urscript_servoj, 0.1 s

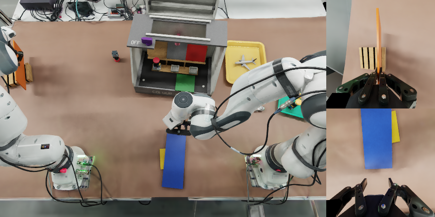R joints 35 18 31 -136 -21 151 -90, 180 -56 56, 0 0 -100, 11 99 0, 70. L joints 3 29 29 -106 -4 136 12, 539 896 131, -7 22 -97, 31 -92 -23, 5. Camera -88 16 1042, 35 1 -94, 0 -100 -1
servoj([0.6124, 0.3216, 0.5432, -2.3706, -0.3606, 2.6273, -1.5770]) # right
rq_move(45) # right
servoj([0.0605, 0.5138, 0.5066, -1.8435, -0.0693, 2.3709, 0.2124]) # left
rq_move(240) # left

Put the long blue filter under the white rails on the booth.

servoj([0.6116, 0.3177, 0.5438, -2.3741, -0.3607, 2.6274, -1.5781]) # right
rq_move(44) # right
servoj([0.0601, 0.5169, 0.5086, -1.8490, -0.0697, 2.3783, 0.2077]) # left
rq_move(254) # left
